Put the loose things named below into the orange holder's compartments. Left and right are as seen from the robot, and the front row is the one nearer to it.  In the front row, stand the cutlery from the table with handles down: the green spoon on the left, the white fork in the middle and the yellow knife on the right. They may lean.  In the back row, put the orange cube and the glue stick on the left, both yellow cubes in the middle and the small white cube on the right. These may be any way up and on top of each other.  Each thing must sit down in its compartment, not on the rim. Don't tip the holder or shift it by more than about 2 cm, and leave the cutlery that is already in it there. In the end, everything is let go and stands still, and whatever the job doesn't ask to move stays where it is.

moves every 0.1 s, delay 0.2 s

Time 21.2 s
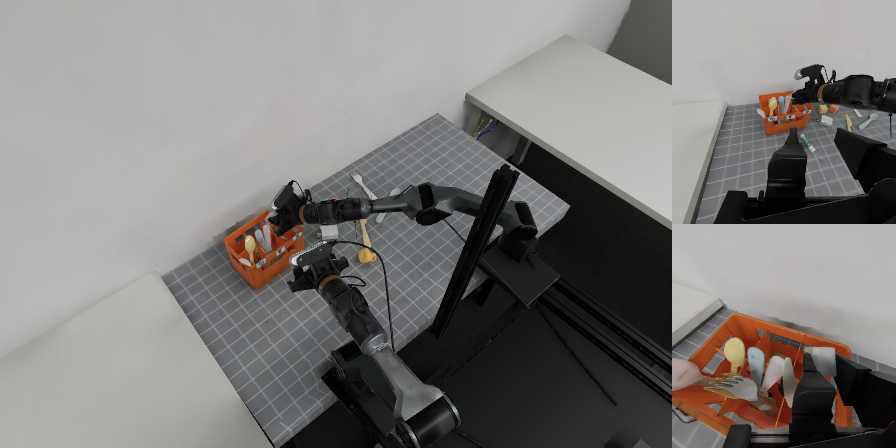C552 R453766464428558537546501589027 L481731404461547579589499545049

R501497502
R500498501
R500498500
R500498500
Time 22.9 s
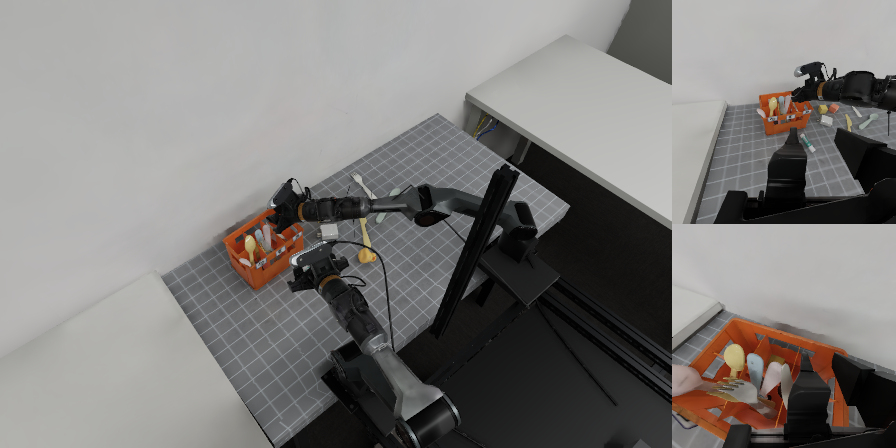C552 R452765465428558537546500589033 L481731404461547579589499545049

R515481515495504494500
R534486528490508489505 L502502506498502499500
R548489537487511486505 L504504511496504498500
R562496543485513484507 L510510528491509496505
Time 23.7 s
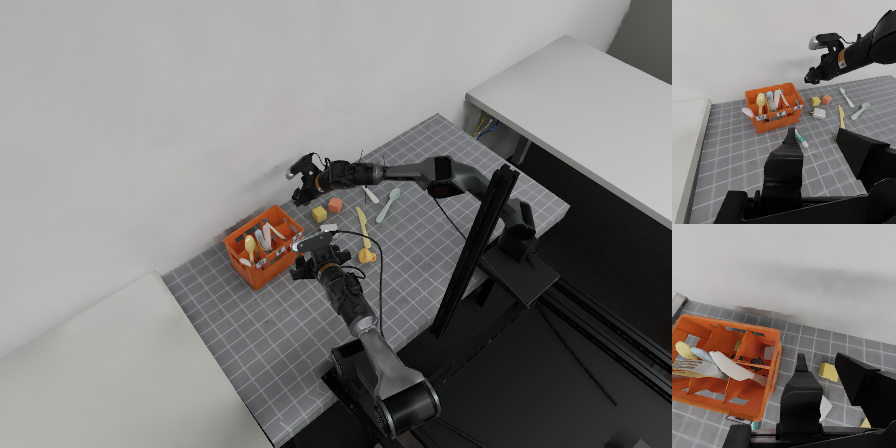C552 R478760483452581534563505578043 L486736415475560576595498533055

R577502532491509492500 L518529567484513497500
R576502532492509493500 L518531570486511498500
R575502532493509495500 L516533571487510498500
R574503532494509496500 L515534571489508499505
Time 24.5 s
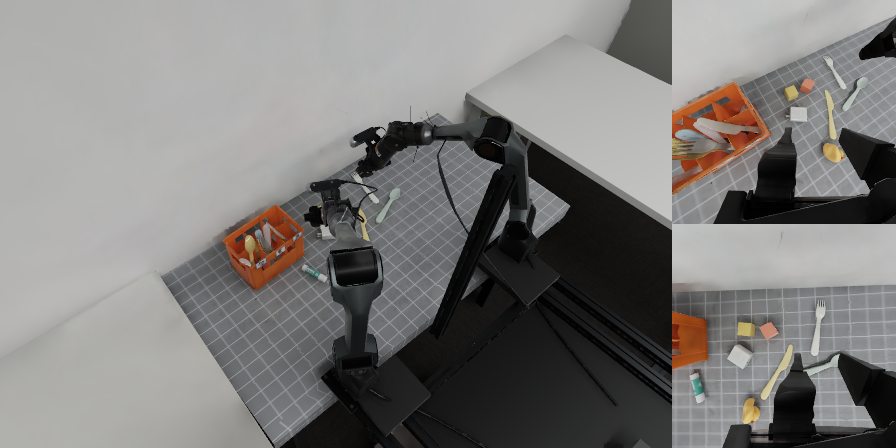C552 R530761506475593527581504558049 L497757461495582557599499511061

R532502514497505498500 L511542567495503501500
R516501505 L509542560496503501500
R508501500 L508542553497502501500
R504502497 L505535536
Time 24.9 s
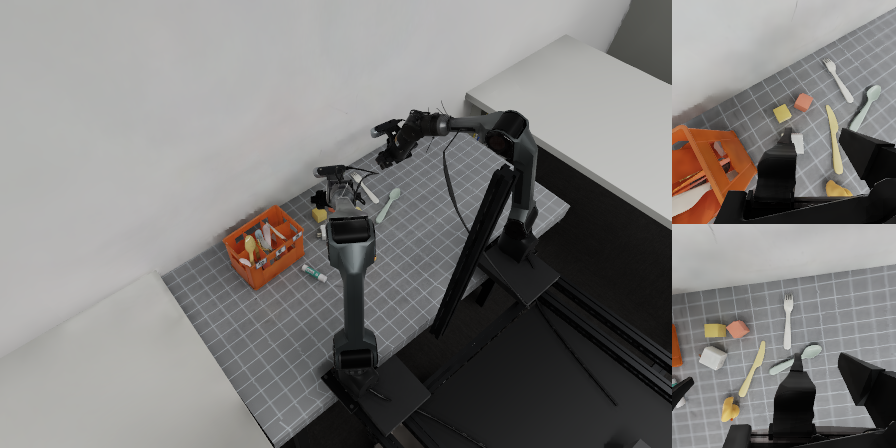C552 R542762513480594526585504552049 L500771484497585553600500507061

R503502497 L504527523
R503502497 L502515510
R502501497 L502507503
R502501498 L502503500
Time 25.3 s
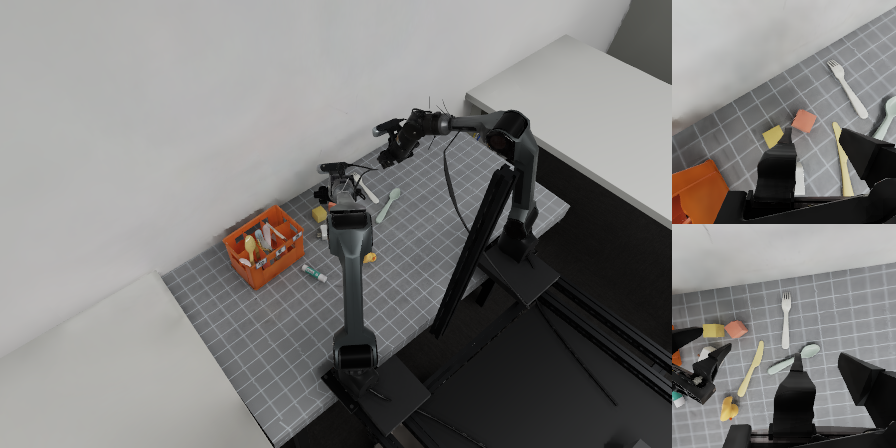C552 R543762513480594526585504552049 L501780494497585552600500506061

L502503499
L502503499
L502503499
L502502499
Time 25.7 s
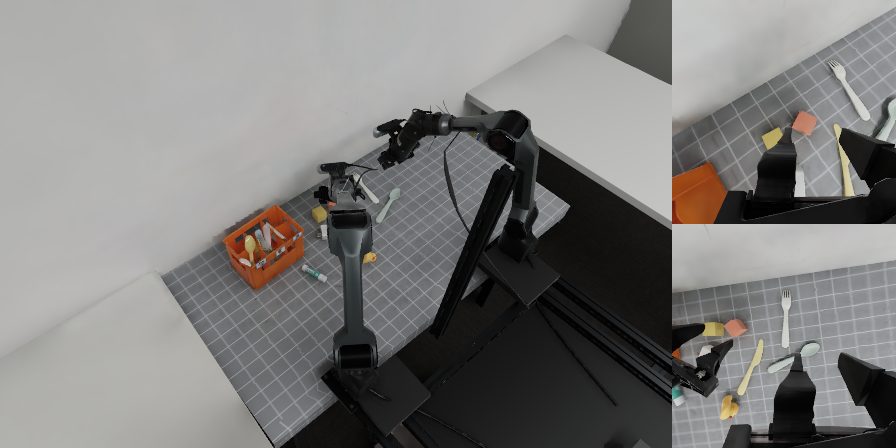C552 R543762512480595526585504552049 L501780494497585552600500506061

L501502499
hold
hold
hold
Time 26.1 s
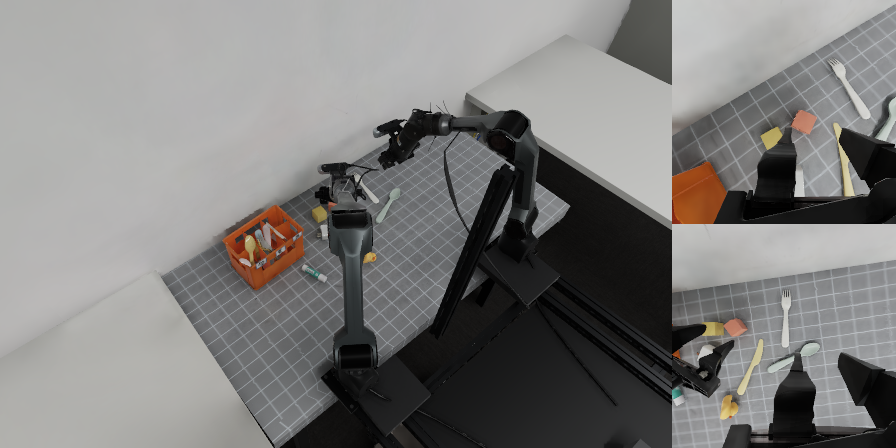C552 R543762513480595525585504552049 L501781494497586551600501506061

hold
L500501500499502500500
L499502500499504500500
L498504500498510501500
L496506501497515502500
L493508502497521502500
L491509502497525502500
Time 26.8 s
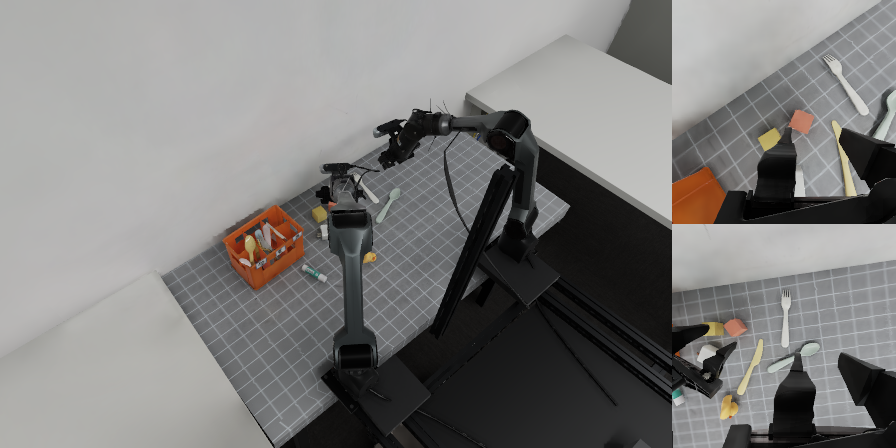C552 R543762513480595525585504552049 L503782494501587550600502496061

L492512505499523500500
L494515507501520499500
L497520510502513498500
L500523512501508497500
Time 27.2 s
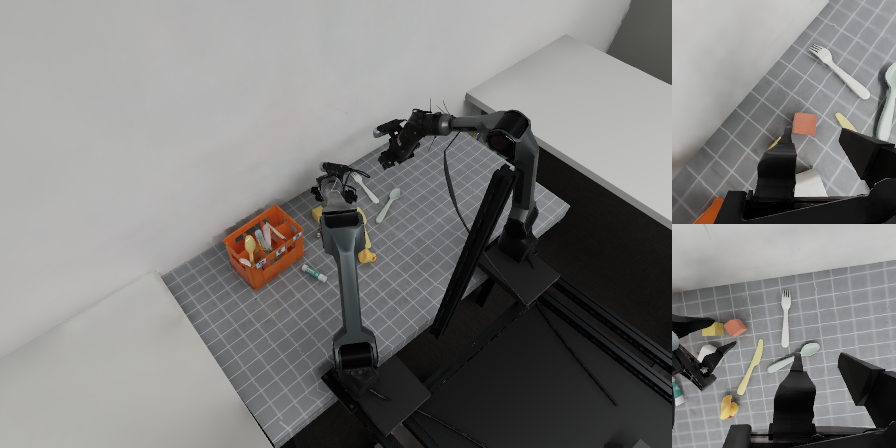C552 R543762513480595525585504552049 L500786496512588546595503470061

L500521511501503498500
L502518510
L501511506
L500505505
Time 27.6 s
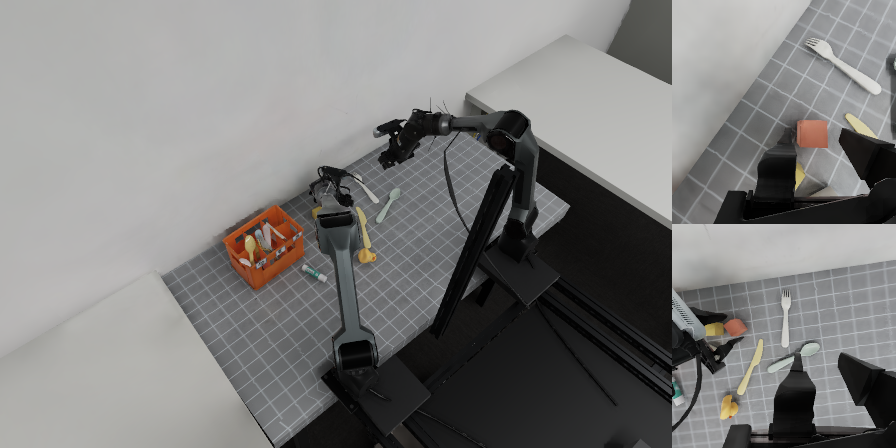C552 R543762513480595525585504552049 L501794499517587546593501463061

L500501504
L500498504
L500498504501500499460
L500498503501500499460
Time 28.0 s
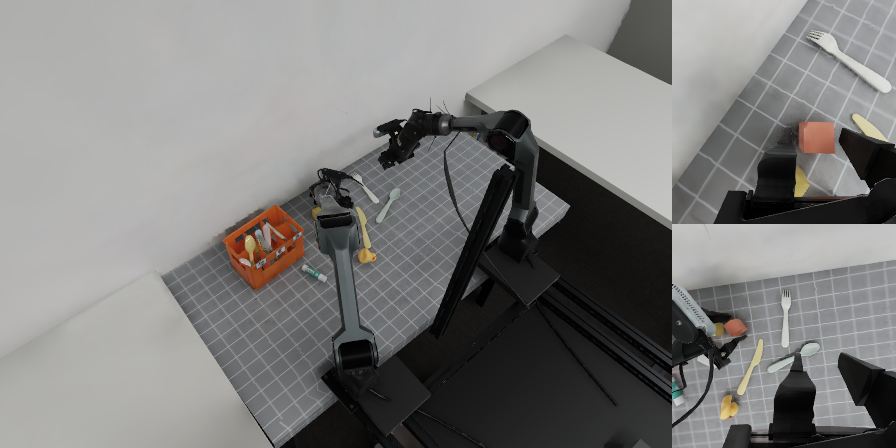C552 R543762513480595525585504552049 L501796499517587545593501463061

L500499502501499499460
L500499500500500499472
L500494500500500500473
L499489499500500500473
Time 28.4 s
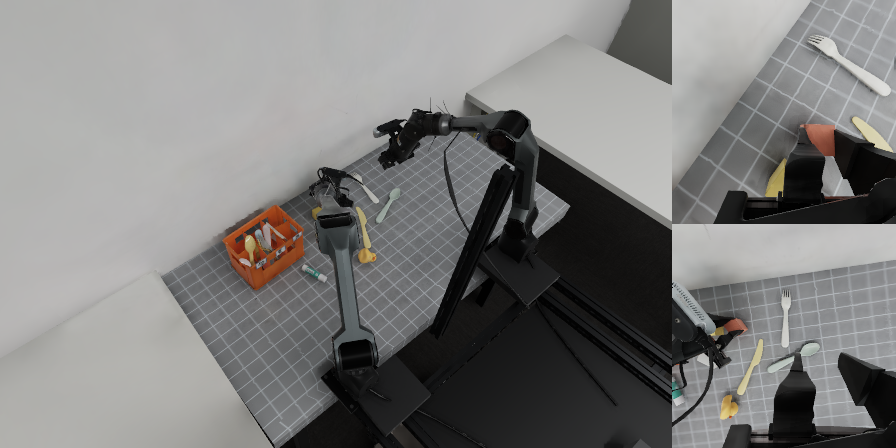C552 R543762513480595525585504552049 L501795500518587546593500464028

L492473496501497500490
L485458493502495501490
R494505501 L470444485503490502490
R489510503499500499500 L457440477503485502490
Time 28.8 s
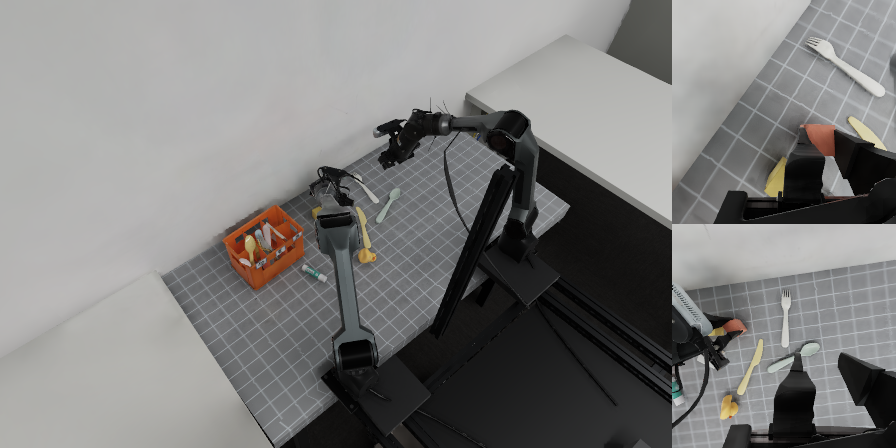C552 R543762513480595525585504552049 L501790500517587547594500465028

R474524507498501498492 L446443467501480501490
R461536511497501496492 L441447462501477500490
R456547512497501496494 L439453458500474499490
R458552511498500496500 L438457455498471497490
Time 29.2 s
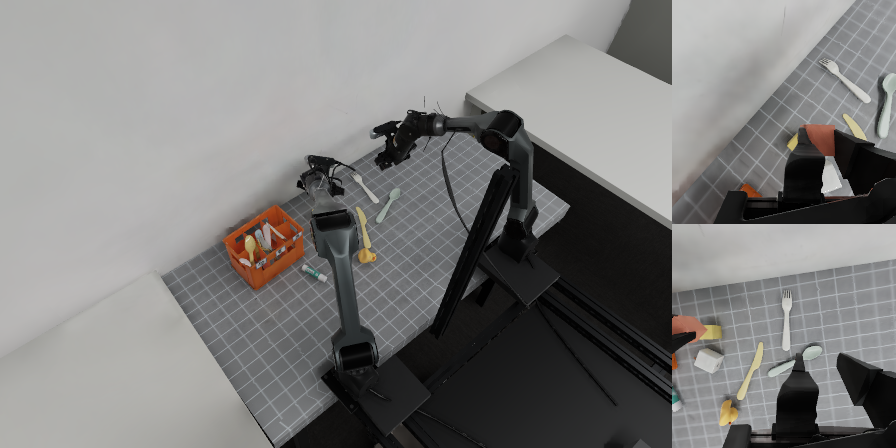C552 R538768515482596524586503551042 L486771492507585552598503483028

R471542509499500497500 L436464452497467496490
R481531507 L435470450496464495490
R489515504 L433477448495461495490
R492505503 L432483446495459495490
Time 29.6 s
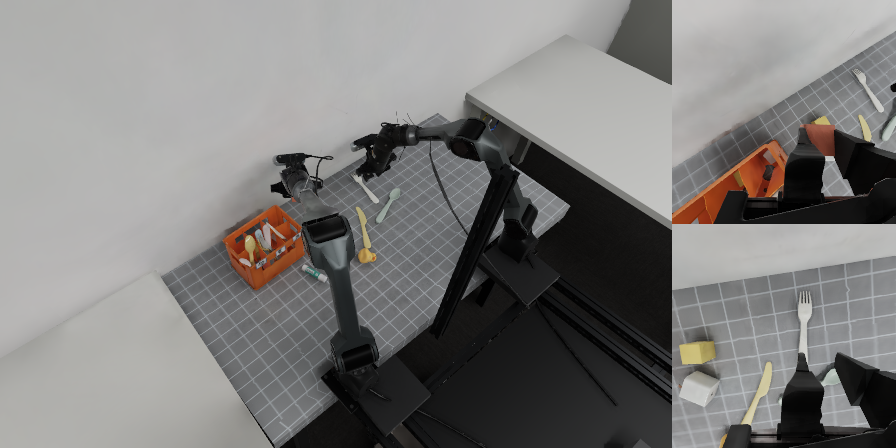C552 R528784517487597520586501551040 L466758479492586550599499517028

R493500502 L432489442496457497490
R493499502 L432491440497456499490
R495500502 L440496441499460502490
R497501501 L447500442500465504490
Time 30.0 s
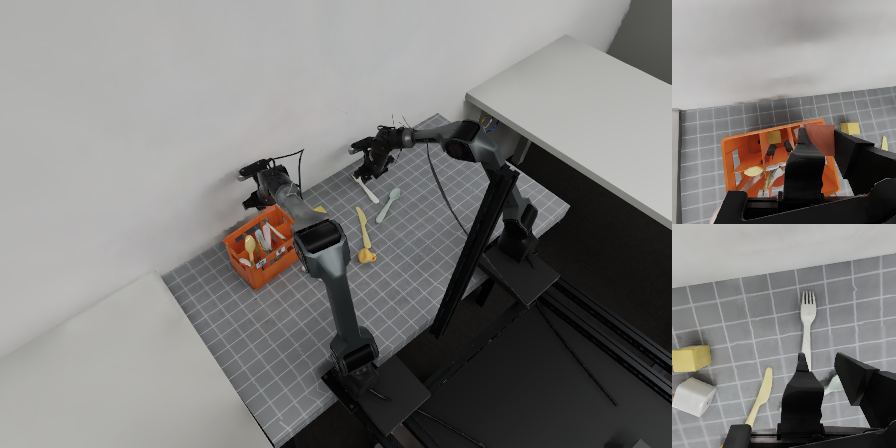C552 R527785518487597521586501550040 L445753463475589538580497560028

L462508455501475505490
L474512469502484505490
L486517485502492504490
L492519493502496503490
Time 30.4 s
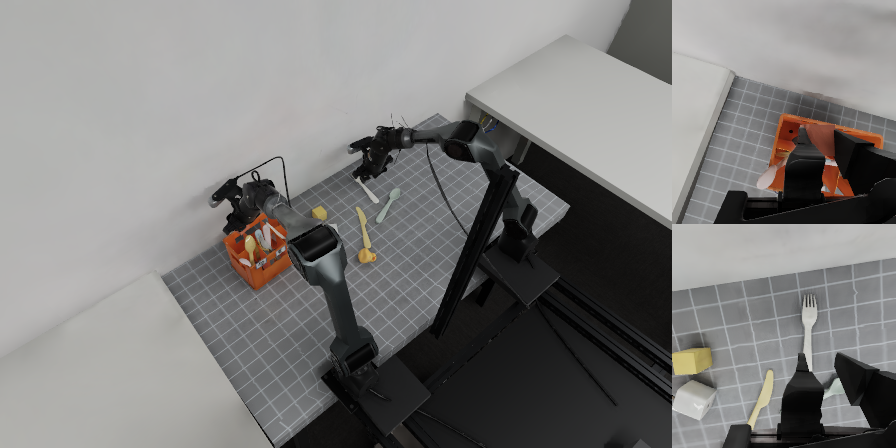C552 R527785519487597521586501551040 L431756447461588527557500582028

L495519498502499503490
L496522498
L496519498
L497515498
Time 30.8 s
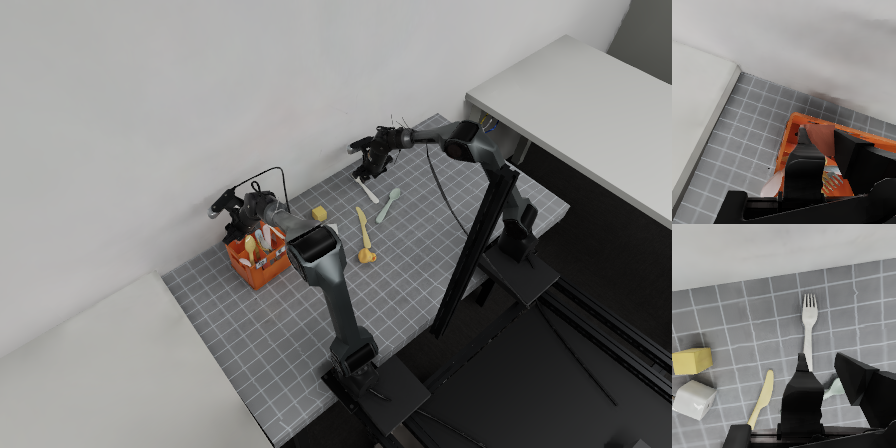C552 R527785519487597521586501551040 L430762446459587528555499584028

L497508498
L497504498
L497503497
L497503497
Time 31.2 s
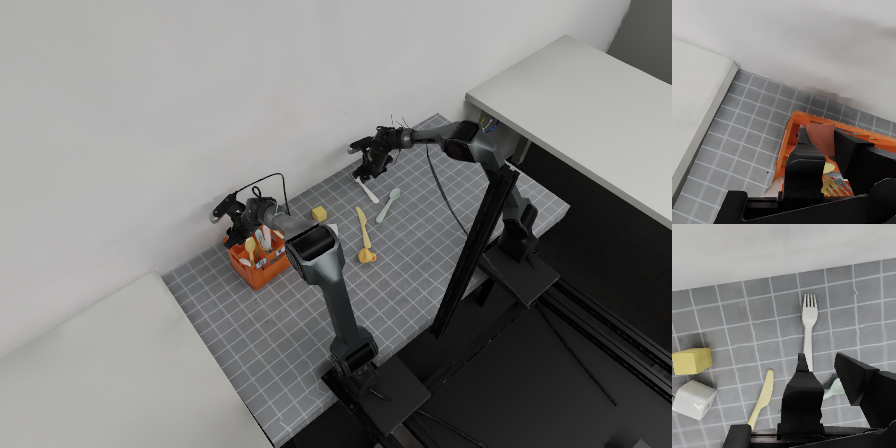C552 R527785519487597521586501551040 L430765446458586528555499584028

L497503497
L497503497
L498502498
L499502499
hold
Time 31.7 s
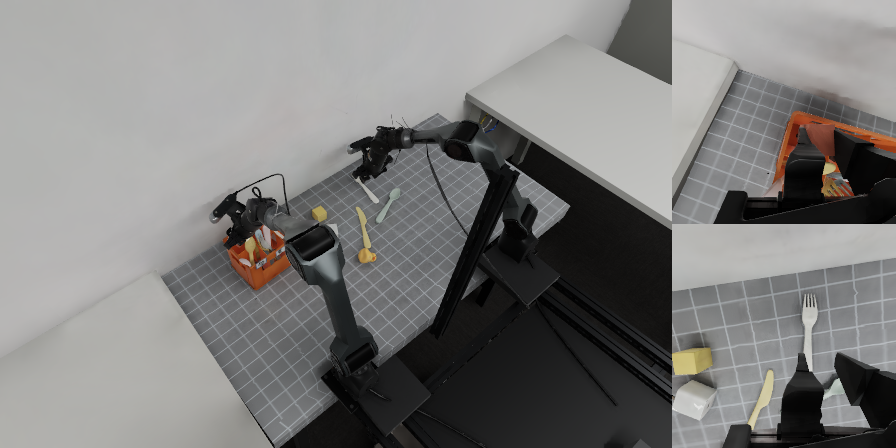C552 R527785519487597521586501551040 L430765446458586528555500583028

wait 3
R499503500 L498500498
R499506501 L497500497
R497515503 L497500497
R496522505
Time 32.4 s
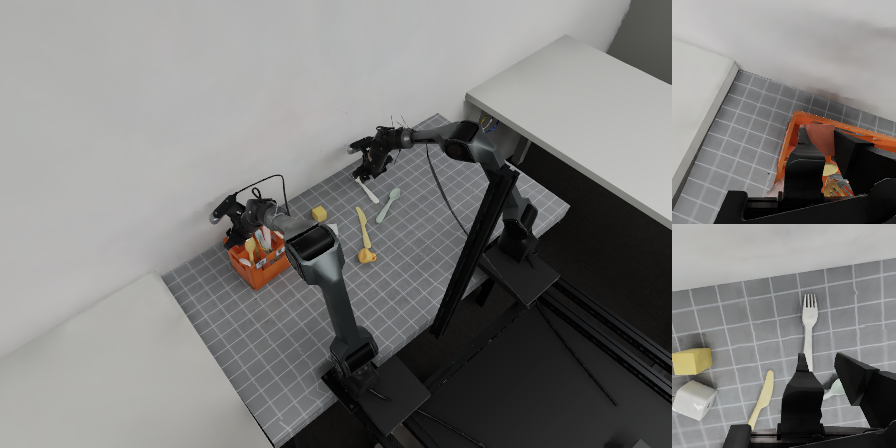C552 R526786519486597521586501551040 L429766445458586528555500584028

R496527506 L500499500500501500515
R496529506 L501499501500501500515
R497524505 L501499501500501500512
R498519505
